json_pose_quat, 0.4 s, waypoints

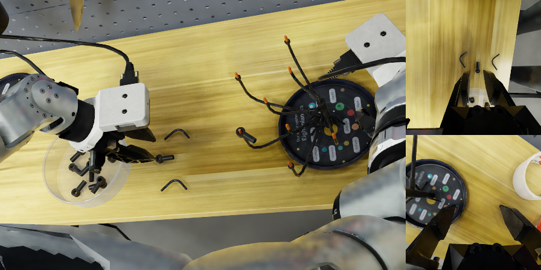R 333 -162 17, 43 24 -87, 59 -80 7, 82. L 255 142 36, 8 -40 -91, -98 -21 1, 24. Camera -15 -215 697, 37 37 -85, 15 -93 -33
{"right": {"position": [0.333, -0.162, 0.017], "rotation": [0.045, -0.916, -0.311, -0.249], "gripper": 0.082}, "left": {"position": [0.255, 0.142, 0.036], "rotation": [0.134, 0.760, -0.615, 0.161], "gripper": 0.024}}

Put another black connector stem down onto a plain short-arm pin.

{"right": {"position": [0.330, -0.164, 0.014], "rotation": [0.043, -0.920, -0.307, -0.240]}, "left": {"position": [0.251, 0.144, 0.013], "rotation": [0.129, 0.751, -0.632, 0.143]}}
